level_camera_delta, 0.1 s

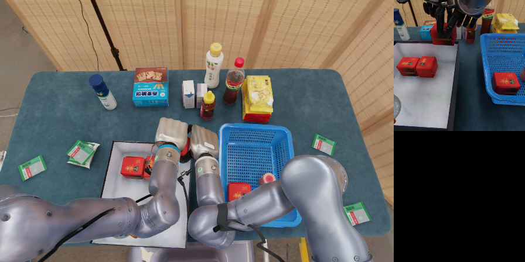R -29 651 246, -75 64 13, 17 0 99, 69, tips -23 80 127, -36 137 136, -34 80 85, -48 80 71, -62 79 58. L -49 654 249, 1 100 -2, 18 2 98, 68, tips -6 80 131, 8 137 143, 19 78 94, 34 77 79, 51 79 68. Camera 831, 2 91 42, 100 -2 0

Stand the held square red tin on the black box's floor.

R500500500500500500461t500500500i500500500 L500500500500500500455t500500500i500500500
